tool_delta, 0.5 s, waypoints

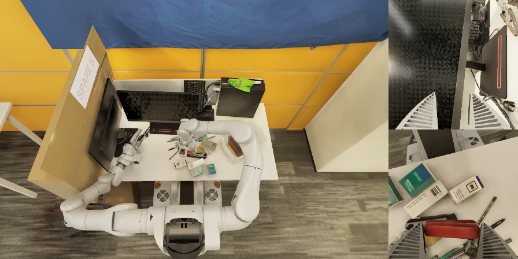R -32 1354 601, 2 100 6, -97 0 23, 94. L -332 1325 714, 37 7 93, 14 98 -13, 53. Camera 1473, 1 87 49, 100 -1 0

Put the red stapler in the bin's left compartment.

R430340449503499550497 L500500500500500500500
